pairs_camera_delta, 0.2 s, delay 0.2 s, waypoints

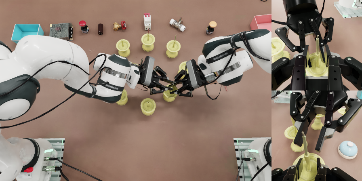R 175 -6 1008, -75 33 57, -16 -93 33, 31. L 157 -23 959, 91 28 31, -18 93 -31, 31. Camera 1051, -4 -32 -95

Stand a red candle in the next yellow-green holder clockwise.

R: position x=+49 y=-17 z=-18 rotation rx=-4.2 ry=+7.7 rz=+3.4 grip=+1 | L: position x=-30 y=-3 z=-8 rotation rx=-0.4 ry=-0.2 rz=+0.1 grip=+1
